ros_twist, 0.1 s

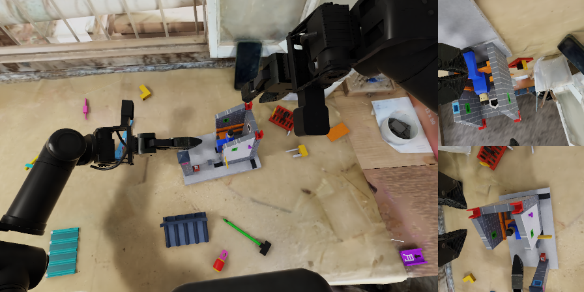R 494 -92 231, 27 26 -93, -9 96 25, 31. L 459 55 78, 8 -98 -19, -25 -21 95, 0. Camera 164 16 718, 40 -3 -91, -7 -100 0

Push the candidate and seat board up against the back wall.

right_twist: {linear: {x: 0.000, y: 0.000, z: 0.000}, angular: {x: 0.00, y: 0.00, z: 0.00}}
right_gripper: {position: 0.031}
left_twist: {linear: {x: -0.015, y: -0.013, z: -0.020}, angular: {x: 0.06, y: 0.01, z: -0.07}}
left_gripper: {position: 0.000}
